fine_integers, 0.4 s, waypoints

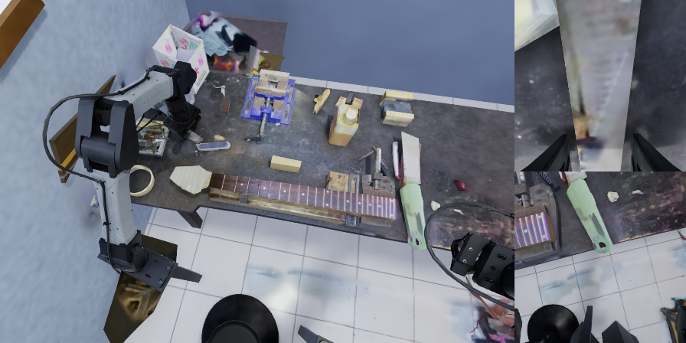R 276 -359 306, 49 -2 -87, 1 -100 2, 98. L 407 383 13, -2 0 -100, 99 -17 -2, 40. Camera 60 -26 804, 36 17 -92, 42 -91 0
27642,-35857,30649,30191,166,7948,9801,40723,38286,1344,-23964,-20163,240,4003

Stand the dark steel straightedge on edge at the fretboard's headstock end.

27645,-35853,30667,30186,168,7961,9446,40630,38273,1146,-23959,-20202,344,3439
